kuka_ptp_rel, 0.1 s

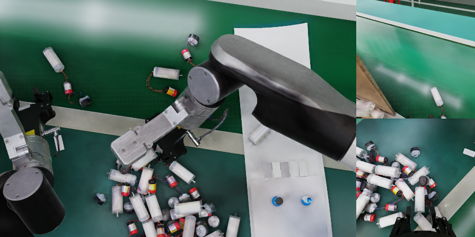R joints 66 23 -79 -74 14 18 70, 395 38 66, -22 47 -85, 90 44 1, 33. L joints -13 25 22 -108 -62 44 56, 520 247 102, 78 15 -61, 18 -98 0, 32. Camera 271 16 955, 19 -3 -98, -18 -98 0

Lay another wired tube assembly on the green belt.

R: PTP_REL {A1 0.54, A2 -0.44, A3 -2.05, A4 0.67, A5 1.13, A6 -0.55, A7 -1.47}
R: GRIP(33.2)
L: GRIP(33.5)
